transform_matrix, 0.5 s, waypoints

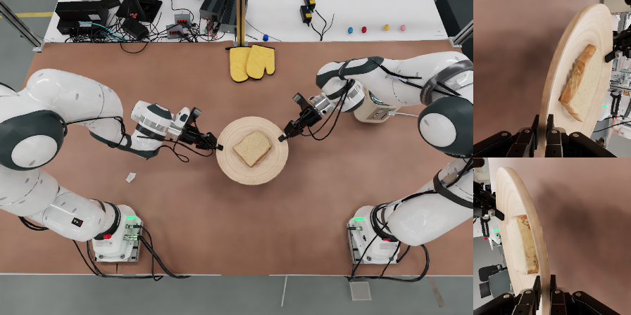R 327 -162 136, -46 72 -53, 20 -49 -85, 14. L 289 101 127, -21 -83 -52, -3 -53 85, 12. Camera -89 12 1047, 34 2 -94, 1 -100 -2
right matrix: 0.868 0.197 -0.456 0.327 0.489 -0.494 0.719 -0.162 -0.084 -0.847 -0.525 0.136; gripper: 0.014
left matrix: 0.978 -0.025 -0.207 0.289 -0.189 -0.530 -0.827 0.101 -0.089 0.848 -0.523 0.127; gripper: 0.012

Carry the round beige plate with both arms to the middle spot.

right matrix: 0.858 0.166 -0.487 0.349 0.500 -0.489 0.714 -0.126 -0.120 -0.856 -0.503 0.076; gripper: 0.000
left matrix: 0.978 0.025 -0.209 0.300 -0.162 -0.545 -0.823 0.134 -0.135 0.838 -0.528 0.079; gripper: 0.000
